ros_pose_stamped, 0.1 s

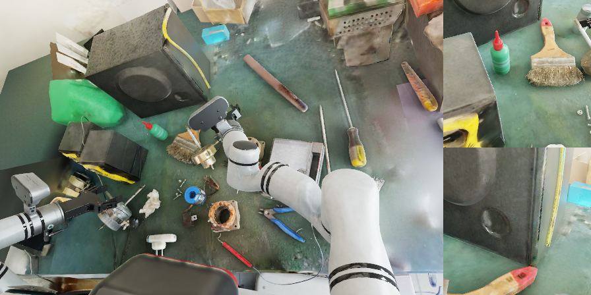R 509 158 52, 64 49 -59, 61 -79 0, 63. L 235 419 147, 53 -21 -82, -37 -93 0, 64. Camera 145 -199 731, 32 43 -84, 15 -90 -40
right_pose: {position: {x: 0.5088, y: 0.1576, z: 0.0518}, orientation: {x: -0.844, y: -0.288, z: -0.428, w: 0.144}}
right_gripper: {position: 0.0634}
left_pose: {position: {x: 0.2351, y: 0.4186, z: 0.1474}, orientation: {x: 0.938, y: -0.180, z: 0.293, w: 0.055}}
left_gripper: {position: 0.0642}

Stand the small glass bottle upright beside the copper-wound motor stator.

right_pose: {position: {x: 0.5119, y: 0.1635, z: 0.0478}, orientation: {x: -0.843, y: -0.290, z: -0.428, w: 0.146}}
right_gripper: {position: 0.0642}
